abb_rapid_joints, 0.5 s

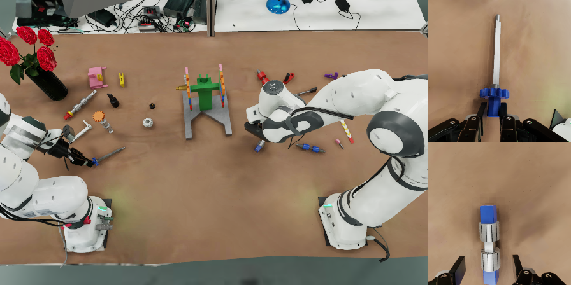R joints 34 12 7 -142 -6 148 -97, 335 -232 49, -8 -8 -99, 59 80 -11, 64. L joints 8 7 21 -161 -35 127 107, 217 556 28, -22 -64 -74, -63 -49 61, 17. Camera -177 3 1172, 39 0 -92, -1 -100 0
T_ROB_R: MoveAbsJ [33.9,11.7,6.7,-142.1,-6.5,147.6,-97.0], vmax, fine, tool0;
T_ROB_R: g_MoveTo 64.0;
T_ROB_L: MoveAbsJ [7.6,6.7,20.8,-161.0,-34.8,127.1,106.7], vmax, fine, tool0;
T_ROB_L: g_MoveTo 17.4;

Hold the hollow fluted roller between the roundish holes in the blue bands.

T_ROB_R: MoveAbsJ [34.7,15.0,5.4,-142.0,-9.8,150.9,-94.7], vmax, fine, tool0;
T_ROB_R: g_MoveTo 63.8;
T_ROB_L: g_MoveTo 0.0;
